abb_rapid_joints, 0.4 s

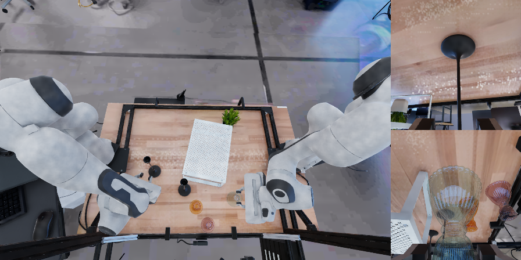R joints 19 5 2 -152 -116 147 16, -237 -168 195, 6 73 -69, -100 8 0, 38. L joints -25 12 -4 -152 53 114 60, -137 262 144, 79 -27 -55, 33 94 1, 34. Camera -324 60 1050, 44 -4 -90, 0 -100 4
T_ROB_R: MoveAbsJ [18.7,5.5,1.5,-151.7,-116.1,147.3,16.3], vmax, fine, tool0;
T_ROB_R: g_MoveTo 37.6;
T_ROB_L: MoveAbsJ [-25.2,11.9,-4.1,-152.4,53.1,114.2,60.0], vmax, fine, tool0;
T_ROB_L: g_MoveTo 33.6;

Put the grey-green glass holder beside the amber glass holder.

T_ROB_R: MoveAbsJ [19.0,11.9,2.0,-140.9,-108.5,151.1,6.6], vmax, fine, tool0;
T_ROB_R: g_MoveTo 26.5;
T_ROB_L: MoveAbsJ [-25.4,11.7,-4.1,-153.3,54.0,113.9,58.9], vmax, fine, tool0;
T_ROB_L: g_MoveTo 33.9;
